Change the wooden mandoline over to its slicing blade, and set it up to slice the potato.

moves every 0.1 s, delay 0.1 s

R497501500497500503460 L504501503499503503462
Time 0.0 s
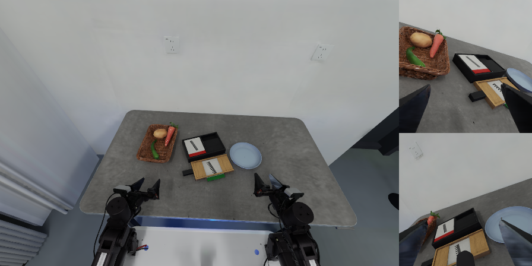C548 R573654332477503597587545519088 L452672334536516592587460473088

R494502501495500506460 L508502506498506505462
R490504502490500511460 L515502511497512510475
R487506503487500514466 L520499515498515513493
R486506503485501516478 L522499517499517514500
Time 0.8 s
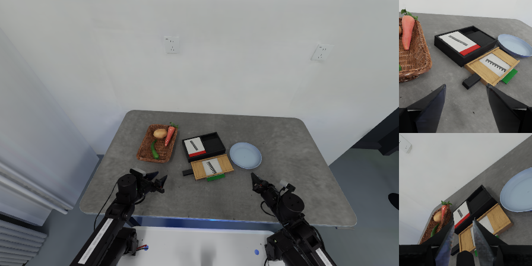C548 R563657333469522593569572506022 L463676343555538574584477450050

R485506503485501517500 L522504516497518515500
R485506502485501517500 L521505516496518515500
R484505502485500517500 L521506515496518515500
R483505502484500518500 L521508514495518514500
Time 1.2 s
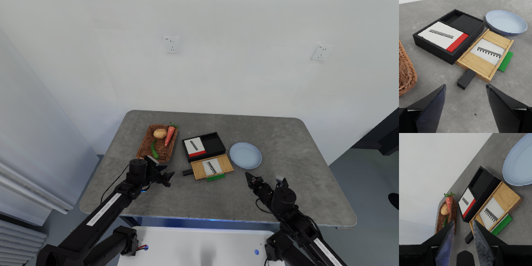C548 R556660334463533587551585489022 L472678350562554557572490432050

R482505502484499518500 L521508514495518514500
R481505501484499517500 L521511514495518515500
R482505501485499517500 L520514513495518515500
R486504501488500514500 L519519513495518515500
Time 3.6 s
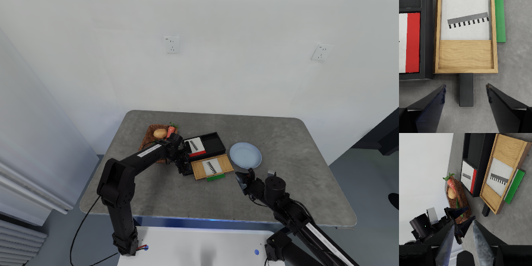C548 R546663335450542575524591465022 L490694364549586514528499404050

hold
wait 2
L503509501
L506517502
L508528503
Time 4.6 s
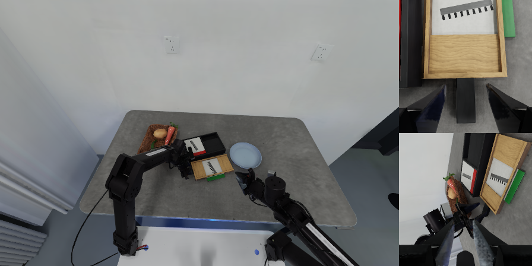C548 R546663335450542575524591465022 L493706366550586513527499404050

L502519500
L500513500
L500505501
L500503500
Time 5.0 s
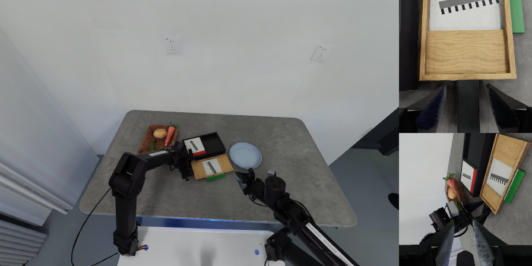C548 R546663335450542575524591465022 L494711366550586513527499404050

L500502499500499500460
L500502499500499500460
L499502499499499500463
L499501499500499500475
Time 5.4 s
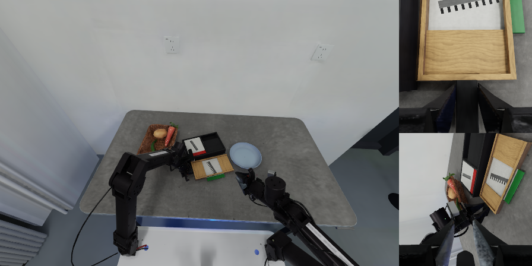C548 R546663335450542575524591465022 L494712366550586513527499404026

L499501499500499500475
L499501499500500500475
L500492496
L502482492499500500490
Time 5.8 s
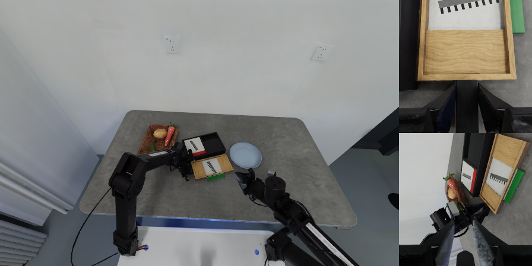C548 R546663335450542575524591465022 L494711365550586514528499404026

L503470488497498499490
L506461488496497496490
L506464492497497495490
L506464492493495493490
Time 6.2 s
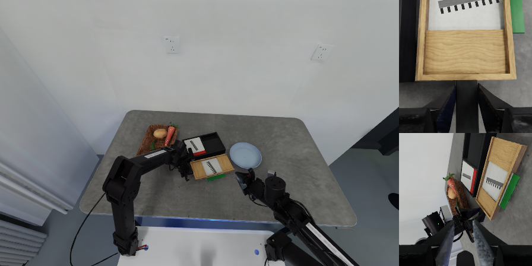C548 R546663335450542575524591465022 L494701361548587512532495405026

L506463489489492492490
L507461487487490490490
L506461487486488488490
R498501502 L506464485484488488490
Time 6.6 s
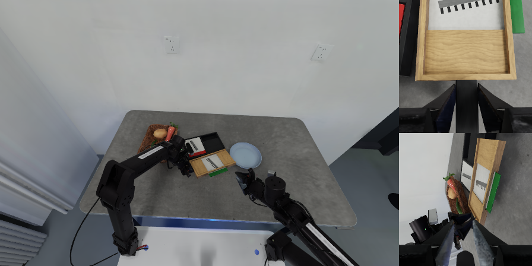C548 R546663335450542575524591465022 L494692357552585506541481411026

R497502504 L506464484484488489490
R491506513 L507470486488491490490
R487509519 L507476490492493492490
R490508515 L506484495496496494490
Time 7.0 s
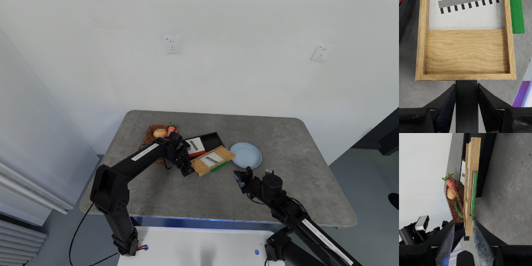C548 R544665338450543575524590464022 L495683351559581499551462423026

R492505513 L505488499499499495490
R492504513 L505490500500501495490
R492506513 L505491501501501496490
R493504511 L504491502502501496490
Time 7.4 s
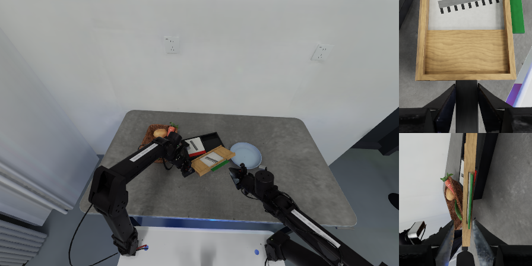C548 R541668343449543575524590464022 L495681350560580498553458426026

R495503509 L504491502502501496490
R497501506 L504492502502501496490
R497500505 L503495502
R497501506501501501500 L501497501
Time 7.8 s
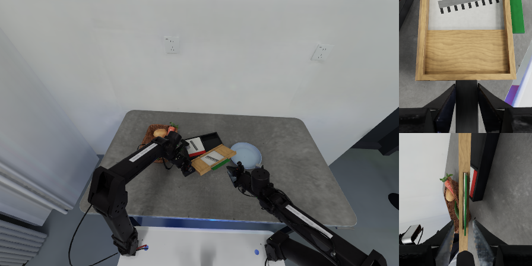C548 R539669346449543575524590465022 L496680350563578499551458425026

R496502507
R496502507
R497501504
R499499502
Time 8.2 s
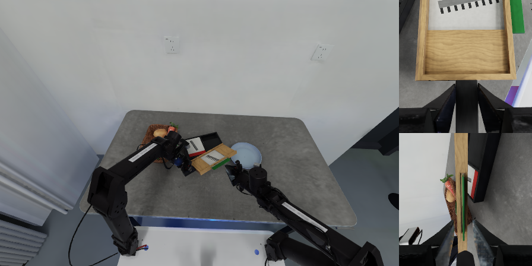C548 R538670348449542575523591464022 L496679351563578499551458425026

hold
hold
hold
hold
R497502506
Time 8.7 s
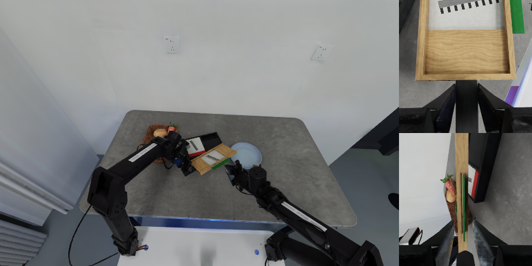C548 R538670348449542575523591465022 L496679351563578499551458425026

R494505511501499500500
R491508515
R489507516
R491505513
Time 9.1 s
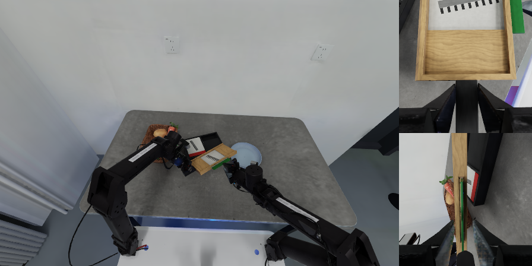C548 R535673352450542575523591464022 L496679351563578499551458425026

R493502509
R496500504
R498500501
R499500499501499500477
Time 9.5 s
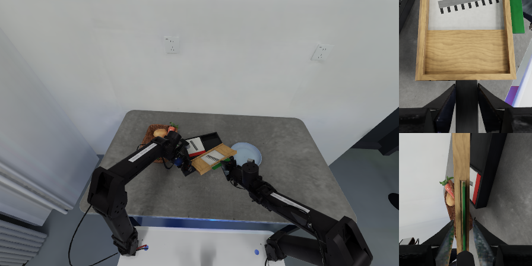C548 R534674355450541576523591465022 L496679351563578499551458425026

R499500499501499500477
R499501499500499499490
R498501499
R499501499
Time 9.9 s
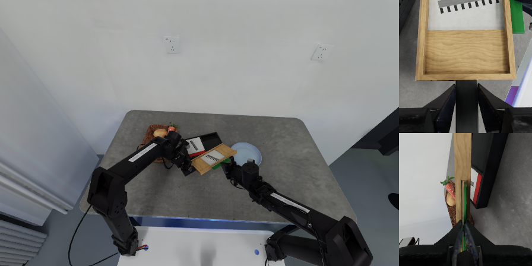C548 R533674355449541576523591466003 L496679351563577499551458425026

hold
L499502501500499501490
L498502502500499502490
L496504504500497503490
R500500499 L493506506500495505490
R502498496 L492507507500494506490
R504497493 L491508508500493506490
R505495490 L489509510500493507490
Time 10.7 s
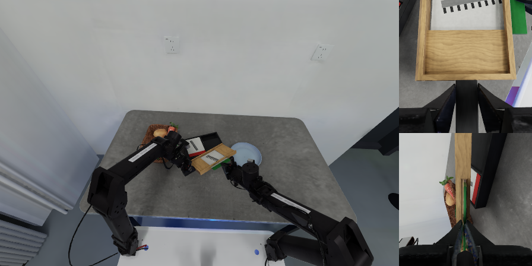C548 R534673354450542576524591466003 L496679350563578499551458425026

R506494489 L486510512501492509490
R508494486 L486510512501492509490
R509493485 L486510512501492508490
R511491483 L488508511501494507490
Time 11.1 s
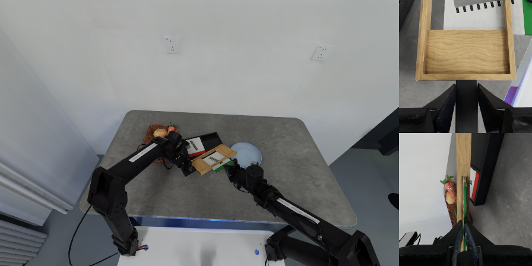C548 R537672350450542576524591466003 L496679351562578499552458426026

R512490482 L492506508501496505490
R513490480 L495504504501498503490
R514489479 L497503502501499502490
R514489479 L499502500500500501490
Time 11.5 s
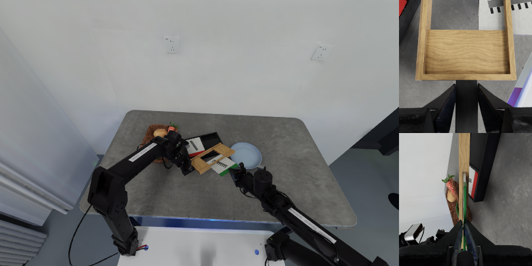C548 R542667342450541576523591466003 L495680352561579501555459427026

R512491481 L500502499500501500490
R509495487 L500502498
R507495489 L500502499
R507495490 L500502499
